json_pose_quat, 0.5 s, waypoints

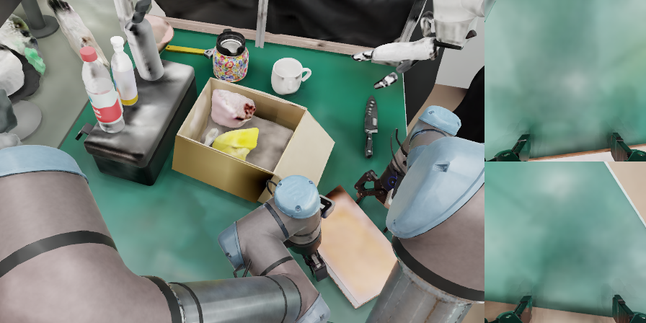R 530 -380 10, -19 25 -95, -79 -61 0, 88. L 432 -207 7, 9 -23 -97, 93 36 0, 87. Camera 20 -13 888, 62 -5 -78, -3 -100 3
{"right": {"position": [0.530, -0.380, 0.010], "rotation": [0.071, -0.885, 0.437, 0.144], "gripper": 0.088}, "left": {"position": [0.432, -0.207, 0.007], "rotation": [0.102, 0.560, 0.819, -0.072], "gripper": 0.087}}

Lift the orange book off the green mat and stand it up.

{"right": {"position": [0.518, -0.382, 0.015], "rotation": [0.076, -0.873, 0.459, 0.148]}, "left": {"position": [0.430, -0.210, 0.014], "rotation": [0.105, 0.583, 0.802, -0.075]}}
